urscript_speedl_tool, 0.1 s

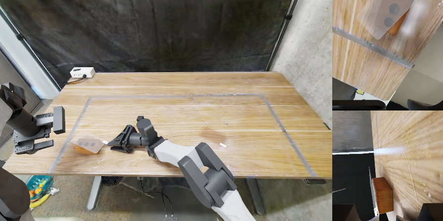R -250 597 351, -94 24 22, 23 97 -6, 29. L -491 477 299, -16 97 18, 33 22 -92, 74. Camera 627, -1 73 69, 100 2 0

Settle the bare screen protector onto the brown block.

speedl(in_tool([0.007, -0.028, -0.076, 0.00, 0.06, -0.01]), a=5) # right
rq_move(152) # right
speedl(in_tool([0.000, 0.000, 0.000, 0.00, 0.00, 0.00]), a=5) # left
rq_move(0) # left
